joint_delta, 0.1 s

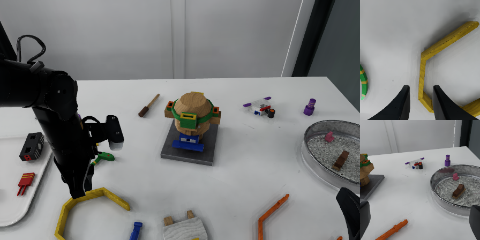R joints 4 0 -1 -5 20 14, 176 -293 172, 97 1 -25, -3 -99 -13, 100. L joints -21 103 -64 -1 55 48, 299 174 60, 0 2 -100, -93 -36 0, 23. Camera -2 -21 470, 76 1 -65, 0 -100 -1

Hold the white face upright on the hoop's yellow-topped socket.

L510489516493493544499
